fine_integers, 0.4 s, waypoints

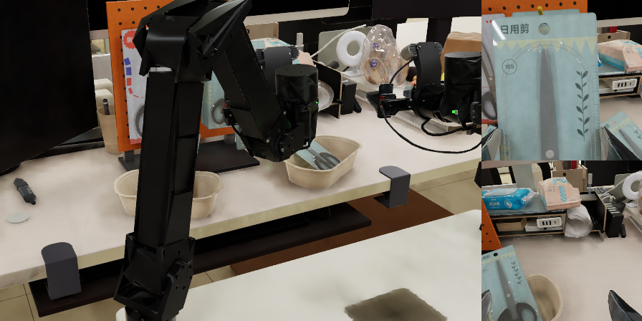R 265 -269 170, 99 3 -13, 1 -100 -10, 88. L 321 -9 193, 99 -10 0, -10 -99 -2, 79. Camera -582 487 517, 81 -42 -40, -46 -89 0
26462,-26892,17014,-23015,858,-20130,8843,32129,-910,19327,21757,-1322,21807,7932

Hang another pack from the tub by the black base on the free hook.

26462,-26881,17002,-23012,851,-20127,8940,32387,-1164,20807,21310,-697,22406,6898
